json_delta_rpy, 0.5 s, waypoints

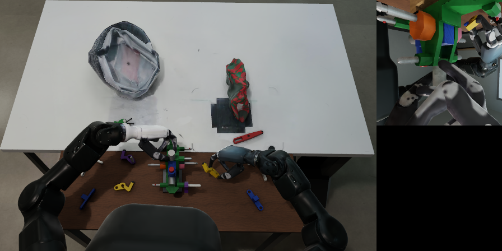R 444 -115 51, -56 69 -46, 75 66 9, 36, tips -75 85 152, -81 140 162, -83 101 130, -110 121 131, -96 103 84. L 445 26 171, -63 -73 -27, 75 -66 1, 20, tips 65 99 154, 69 143 159, 74 111 130, 101 133 132, 88 112 84. Camera 28 -40 1102, 49 2 -87, 5 -100 1

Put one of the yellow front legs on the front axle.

{"right": {"position": {"x": 21.5, "y": 19.7, "z": 12.1}, "rotation": {"roll": 11.2, "pitch": 14.1, "yaw": -10.5}, "grip": 0.00, "thumb": {"thumb_x": 0.0, "thumb_y": -0.1, "thumb_z": 0.0}, "index": {"index_x": 0.0, "index_y": 0.1, "index_z": 0.0}, "ring": {"ring_x": 0.0, "ring_y": -0.1, "ring_z": 0.0}}, "left": {"position": {"x": -0.5, "y": 0.8, "z": -2.9}, "rotation": {"roll": 0.6, "pitch": 0.3, "yaw": 0.0}, "grip": 0.00, "thumb": {"thumb_x": 0.1, "thumb_y": -0.2, "thumb_z": 0.0}, "index": {"index_x": -0.1, "index_y": -0.5, "index_z": -0.1}, "middle": {"middle_x": 0.0, "middle_y": 0.0, "middle_z": -0.1}}}
